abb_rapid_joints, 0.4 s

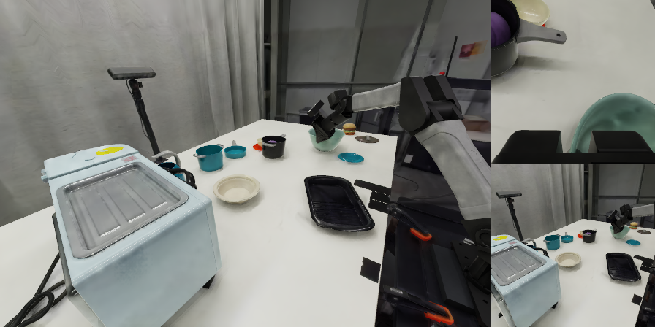R joints -48 140 124 -27 -16 -40, 436 -454 64, 67 -33 -66, -15 -94 32, 3. Camera 265 423 388, 50 -73 -46, -84 -54 -5
MoveAbsJ [-47.9,140.4,123.6,-26.8,-15.8,-39.7], vmax, fine, tool0;
g_MoveTo 3.4;

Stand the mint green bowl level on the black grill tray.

MoveAbsJ [-47.3,136.1,128.5,-36.8,-15.0,-39.1], vmax, fine, tool0;
g_MoveTo 0.0;
